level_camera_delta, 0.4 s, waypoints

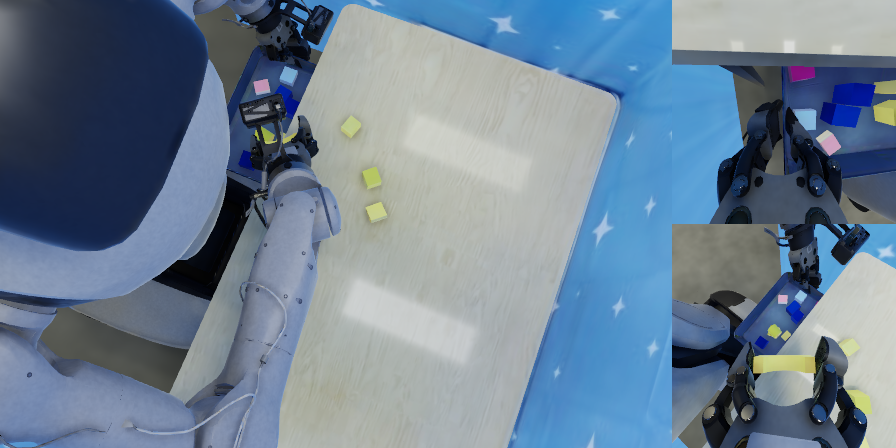R -100 1008 324, -21 64 74, 96 1 27, 84. L -79 1167 527, 44 84 -31, -39 -14 -91, 2. Camera 1103, 0 99 16, 100 0 0

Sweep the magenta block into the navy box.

R551499459500502500460 L503500506500500500498
